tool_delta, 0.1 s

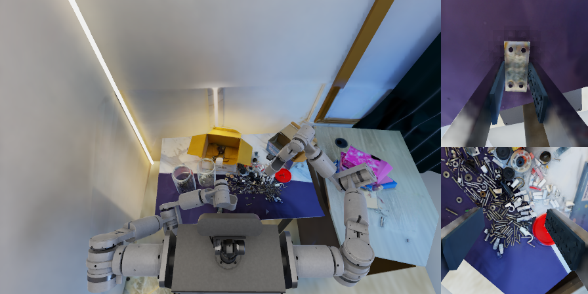R 258 1080 581, -14 97 20, 65 -7 76, 60. L -2 1244 418, -1 100 -1, 95 0 -30, 22. Camera 1275, 0 83 55, 100 0 0

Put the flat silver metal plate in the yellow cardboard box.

R500500500500500500501 L514497465499503500495
